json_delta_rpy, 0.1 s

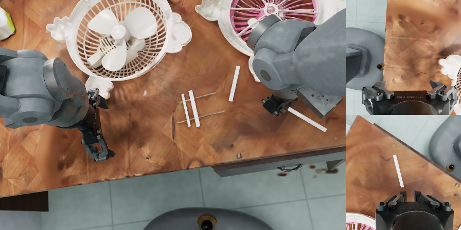R 378 -229 49, 0 0 -100, -69 72 0, 17. L 311 126 121, 0 0 -100, 97 25 0, 101. Camera 152 -196 868, 25 24 -94, 5 -97 -23

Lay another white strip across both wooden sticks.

{"right": {"position": {"x": 1.4, "y": -6.2, "z": 0.7}, "rotation": {"roll": -0.1, "pitch": -0.5, "yaw": 1.8}, "grip": 0.17}}
